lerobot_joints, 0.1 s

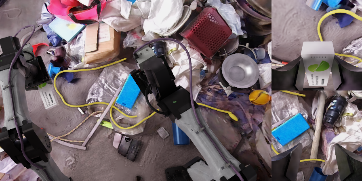R joints 21 78 71 -36 11 -7, 355 -132 214, 74 9 -67, 30 -93 21, 66. L joints 9 124 116 -70 7 -4, 434 277 116, 23 -8 -97, 20 -97 13, 45. Camera 60 -18 1040, 29 -5 -96, -18 -98 0
{"right_j1.pos": 21.1, "right_j2.pos": 77.7, "right_j3.pos": 71.0, "right_j4.pos": -36.1, "right_j5.pos": 10.8, "right_j6.pos": -6.9, "right_grip.pos": 76, "left_j1.pos": 9.0, "left_j2.pos": 123.8, "left_j3.pos": 116.3, "left_j4.pos": -70.0, "left_j5.pos": 6.9, "left_j6.pos": -4.0, "left_grip.pos": 52}

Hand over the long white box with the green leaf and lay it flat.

{"right_j1.pos": 15.1, "right_j2.pos": 81.3, "right_j3.pos": 75.3, "right_j4.pos": -45.8, "right_j5.pos": 8.8, "right_j6.pos": -6.4, "right_grip.pos": 60, "left_j1.pos": 13.2, "left_j2.pos": 130.8, "left_j3.pos": 123.2, "left_j4.pos": -73.6, "left_j5.pos": 5.3, "left_j6.pos": 10.7, "left_grip.pos": 30}
